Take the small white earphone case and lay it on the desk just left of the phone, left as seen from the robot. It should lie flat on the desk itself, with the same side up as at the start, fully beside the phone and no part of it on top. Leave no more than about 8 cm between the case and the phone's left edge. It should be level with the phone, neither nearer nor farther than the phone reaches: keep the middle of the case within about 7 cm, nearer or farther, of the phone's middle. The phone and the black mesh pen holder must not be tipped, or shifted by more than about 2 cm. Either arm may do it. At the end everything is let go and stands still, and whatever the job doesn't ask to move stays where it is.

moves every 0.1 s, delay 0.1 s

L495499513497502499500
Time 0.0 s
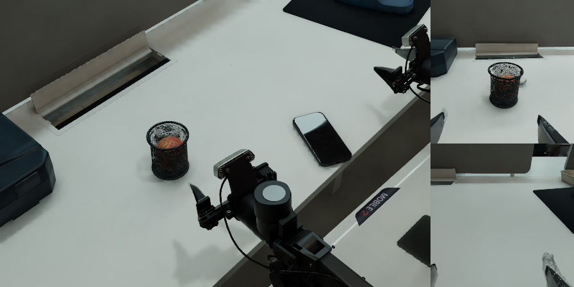C545 R597724548429520567568499573088 L496717449439513578578499562087

L489499525493503498500
L483489540490506498500
L478482549487508498500
L477485552483511497500
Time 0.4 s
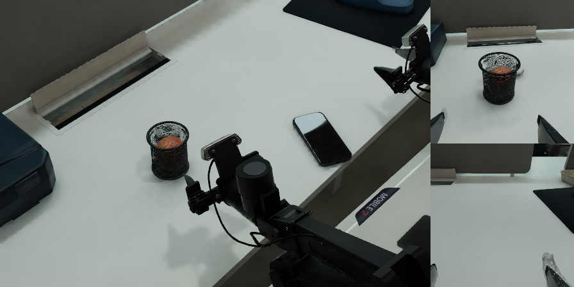C545 R597724548429520567568499573088 L492720459445530577582501558087

L480491550479512495500
L483498545477513493500
L486503542475513492500
L487506540475513492500
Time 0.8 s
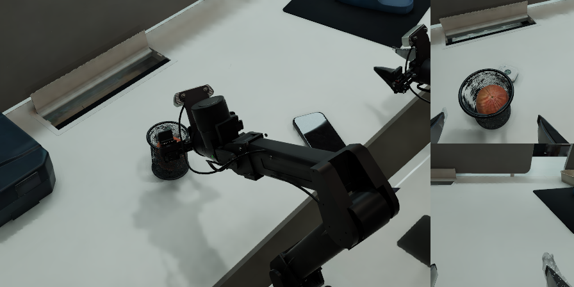C545 R597724548429520567568499573088 L483716478459554573589508544087

L488507539475513492500
L488512538475513491500
L489517537474513490500
L491526535474513490500
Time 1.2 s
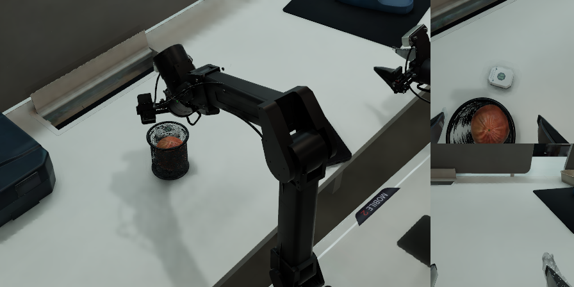C545 R597724548429520567568499573088 L476718495476579557596509527087

L493532534475513491500
L497534525479510493500
L499533517483508494500
L501525510488505496500
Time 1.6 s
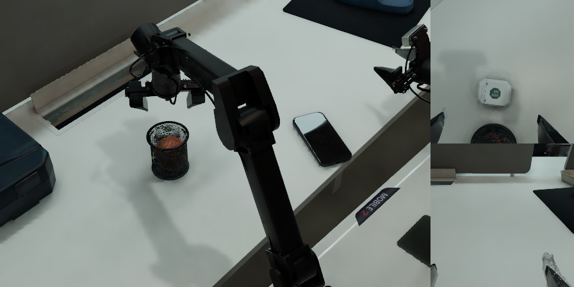C545 R597724548429520567568499573088 L472730508492593535599504511087

L502519506492504497500
L502508501496502499500
hold
L501497498
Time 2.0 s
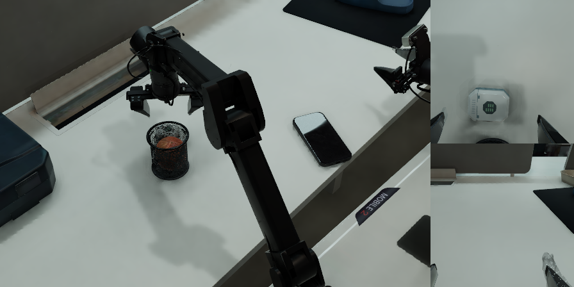C545 R597724548429520567568499573088 L472737511497596527600502506087

L501497498
L501497498
L501497498
L501497499
L500497499
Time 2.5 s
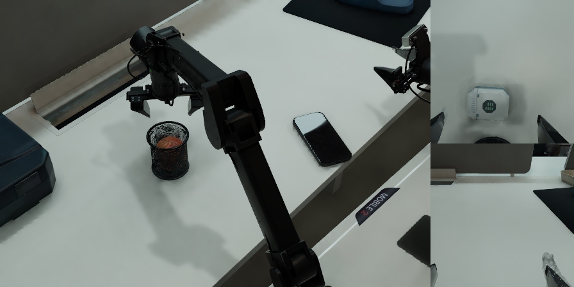C545 R597724548429520567568499573088 L472737511497596527600502506087

L500497499
hold
hold
hold
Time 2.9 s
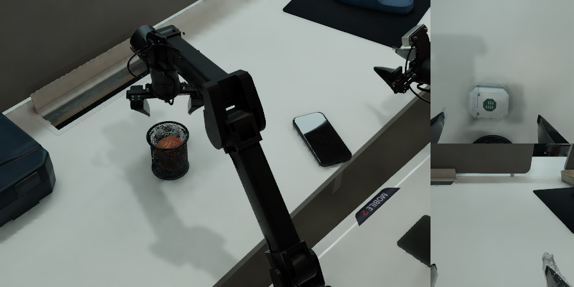C545 R597724548429520567568499573088 L472736511496596527600502506087

hold
L498509500497501499500
L496517500494501499500
L496526499491501499500
L497531497488501499500
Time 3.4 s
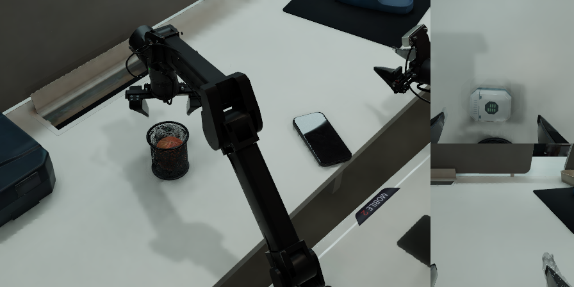C545 R597724548429520567568499573088 L471739511497597524600502505087

L498527497491501499500
L500523496494501499500
L500516498497501500500
L499514500
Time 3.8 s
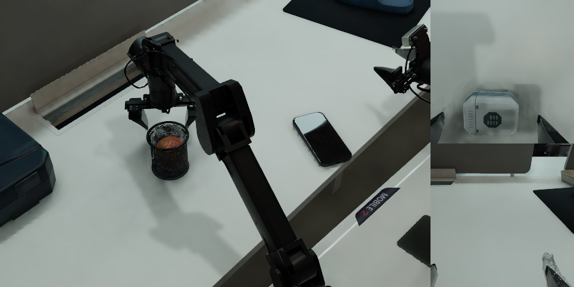C545 R597724548429520567568499573088 L470747510498599514600502504087

L499511500
L499507501
L499505501
L499504501
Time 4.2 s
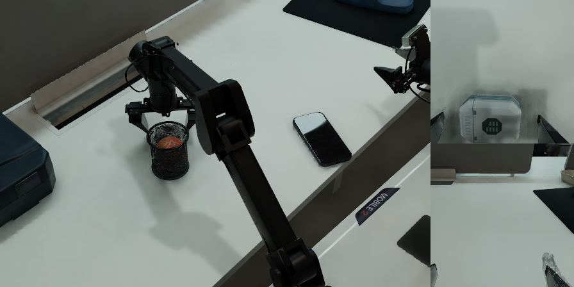C545 R597724548429520567568499573088 L470749509498599513600502503087

L500504500
L500504500
L500503500
L500503500
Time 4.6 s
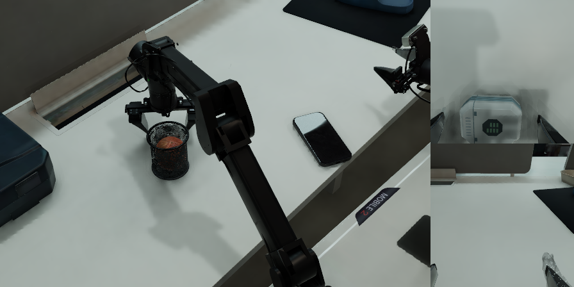C545 R597724548429520567568499573088 L470749509498599513600502503087

hold
hold
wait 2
L500500500500500500460
L500500500500500500460
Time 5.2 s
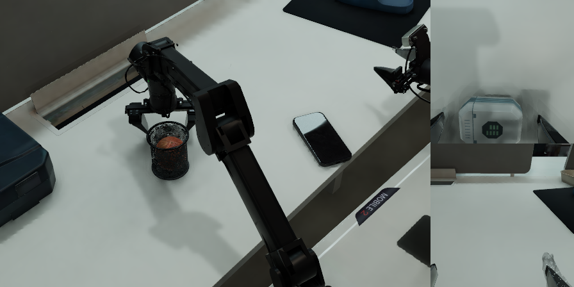C545 R597724548429520567568499573088 L470750509498599513600502503080

L500500500500500500460
L500500500500500500460
L500500500500500500460
L500500500500500500460
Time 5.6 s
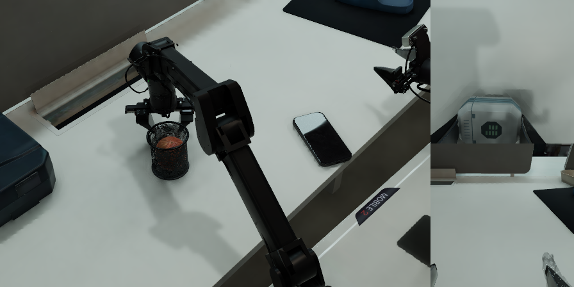C545 R597724548429520567568499573088 L470750509498599513600502503055

L504492501
L508485503
L520478506
L530476507
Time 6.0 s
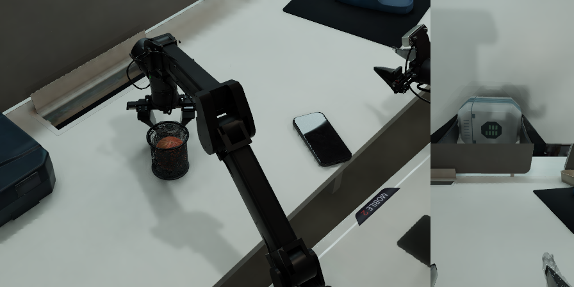C545 R597724548429520567568499573088 L472747510498599513600502503055

L539475505
L541472504
L534477500
L528483496
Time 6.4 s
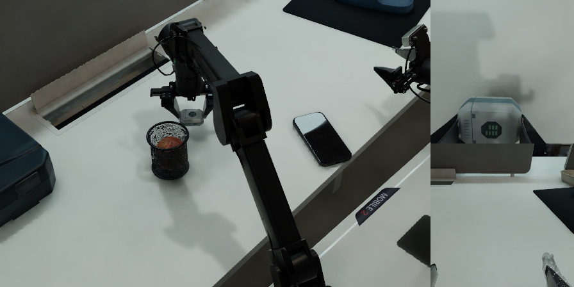C545 R597724548429520567568499573088 L487740512498599512600502501055

L514489497
L502492500
L497495501
L498495500
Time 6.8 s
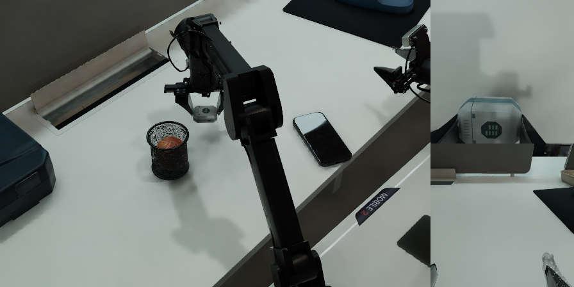C545 R597724548429520567568499573088 L493737512498599512600502502055

L499495500
L499495500
L499495500
L499497500
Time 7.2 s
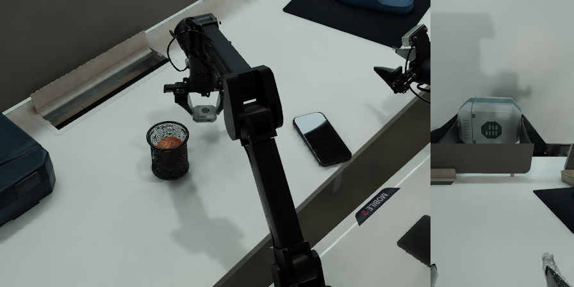C545 R597724548429520567568499573088 L492737512498599512600502502055

hold
hold
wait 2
L514497492
L527494484
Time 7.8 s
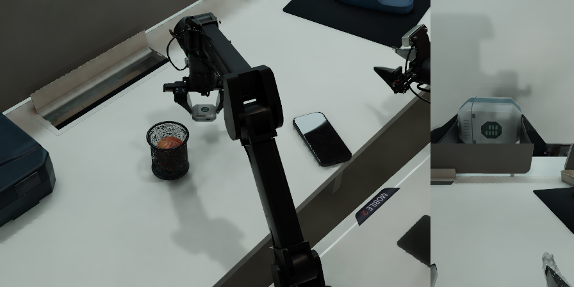C545 R597724548429520567568499573088 L492736511497599512600502503055

L539493472
L545496464
L547504460
L548509463
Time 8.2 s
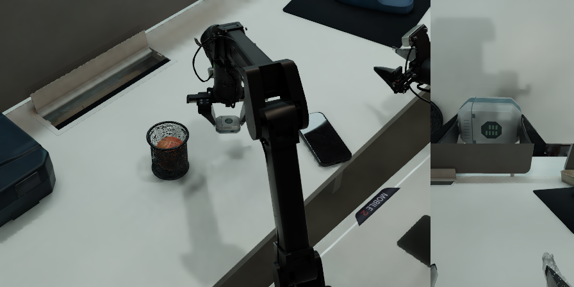C545 R597724548429520567568499573088 L508734497498599512600502502055

L549514470
L549516476
L542519484
L536521489
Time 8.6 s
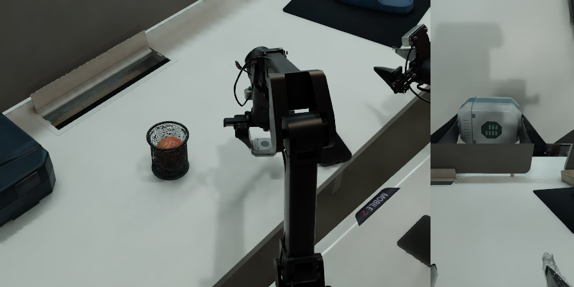C545 R597724548429520567568499573088 L527739484498599513600502501055

L526522494
L517522497
L509518500
L504515501
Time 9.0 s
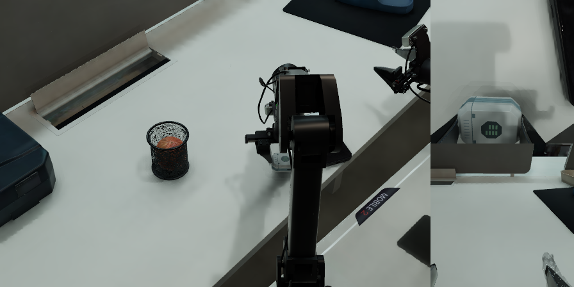C545 R597724548429520567568499573088 L537746481497599514600502502055

L501511501
L501507500
L501504500
L501504499
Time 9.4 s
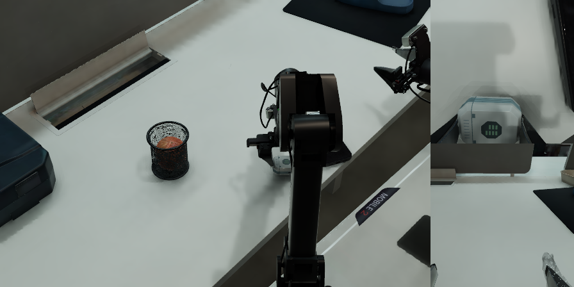C545 R597724548429520567568499573088 L537749482497599515600502503055

L500504499
L500504499
L500503499
hold
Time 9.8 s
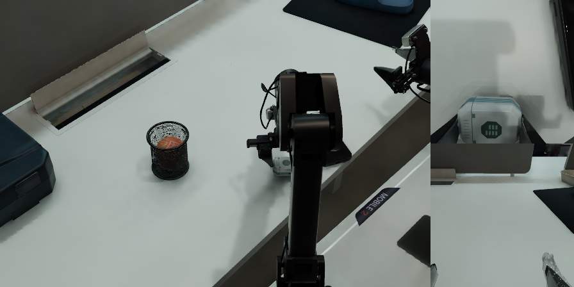C545 R597724548429520567568499573088 L537749482497599514600503503055

hold
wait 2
L500500500500500500518
L500500500500500500518
L500500500500500500515
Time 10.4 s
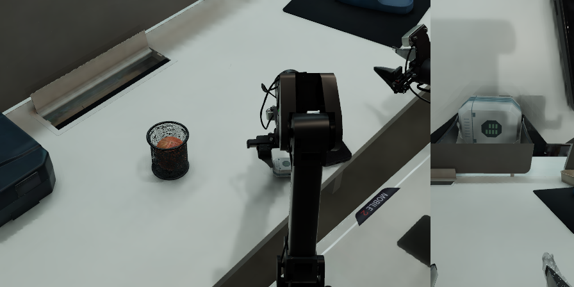C545 R597724548429520567568499573088 L537750482497599514600503503063

hold
hold
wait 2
L500487495
L501474491
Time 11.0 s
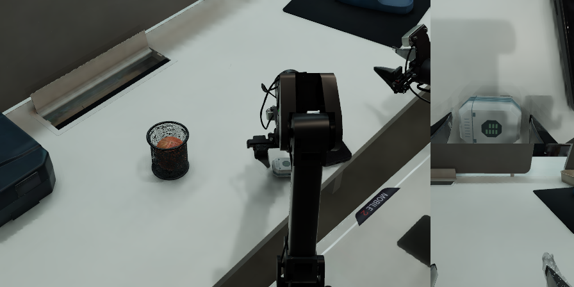C545 R597724548429520567568499573088 L537749481497599513600503503072

L501459482
L501452476
L500459474
L500468476
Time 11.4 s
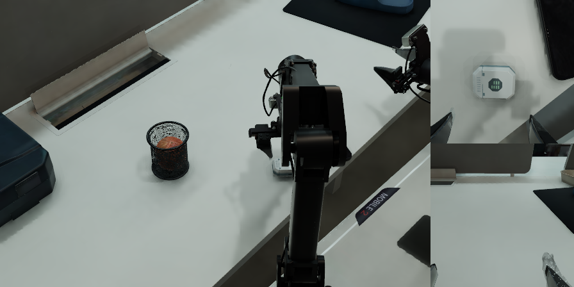C545 R597724548429520567568499573088 L538735476497599515600503503072

L500484485
L500493493
L500498498
L500498499
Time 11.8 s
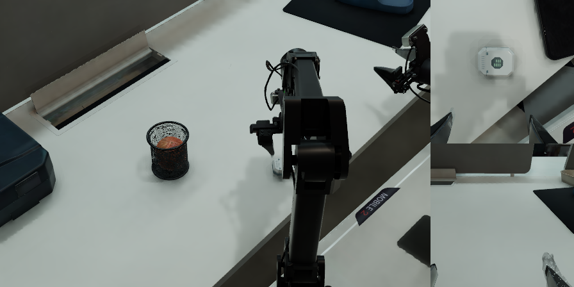C545 R597724548429520567568499573088 L538729471497599514600503503072

hold
hold
hold
hold
hold
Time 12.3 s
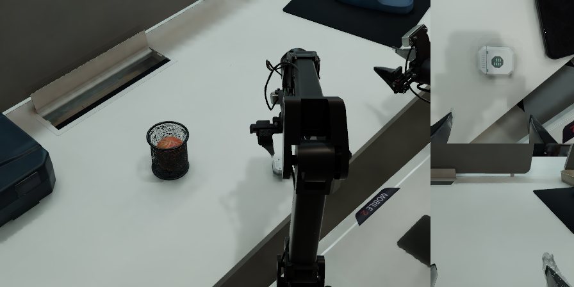C545 R597724548429520567568499573088 L538729471497599513600503503072

hold
hold
hold
hold
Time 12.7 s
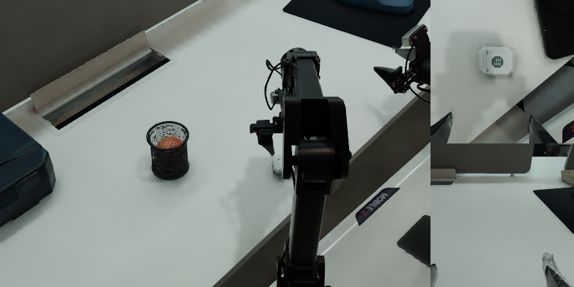C545 R597724548429520567568499573088 L538728471497599513600503503072

hold
hold
hold
hold
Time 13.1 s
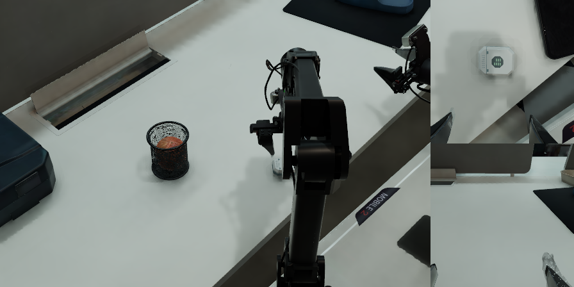C545 R597724548429520567568499573088 L538728471497599513600503503072

hold
hold
hold
hold
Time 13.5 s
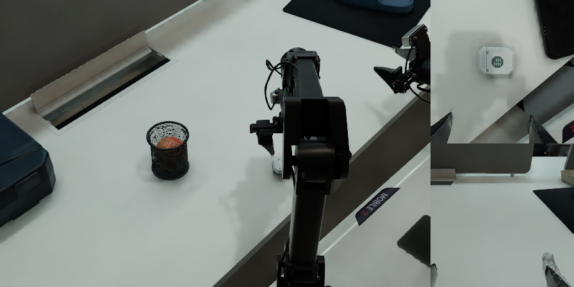C545 R597724548429520567568499573088 L538728471497599513600503503072

done
